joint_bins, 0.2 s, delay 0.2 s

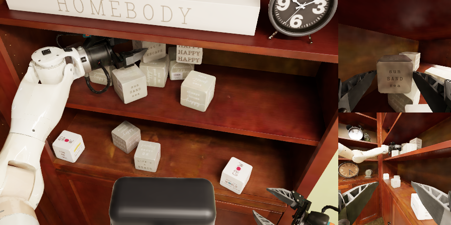R joints -134 -62 126 -114 47 -6 71, 279 -237 190, 58 81 9, 81 -58 0, 85. L joints 25 -58 -58 -62 -49 22 -50, 649 98 422, 51 -86 0, -86 -51 0, 84. Camera -112 -11 889, 72 2 -70, 3 -100 0

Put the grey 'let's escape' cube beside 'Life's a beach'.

128 128 128 128 128 128 128 255 128 129 128 128 128 128 128 189
